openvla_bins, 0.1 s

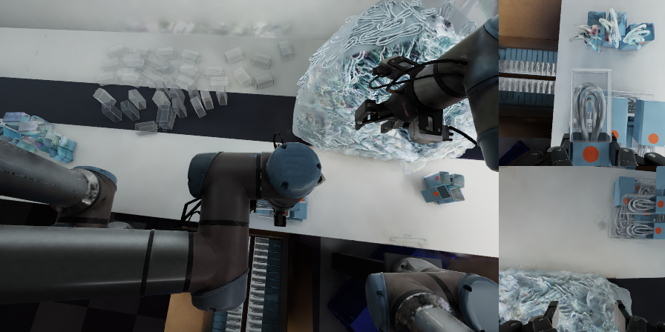R 302 -99 539, -7 19 98, -99 -13 -5, 62. L 79 99 595, 6 31 95, 6 -95 31, 42. Camera 754, -6 -31 -95

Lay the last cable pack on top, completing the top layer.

128 128 128 128 128 128 182 128 128 128 128 128 128 83
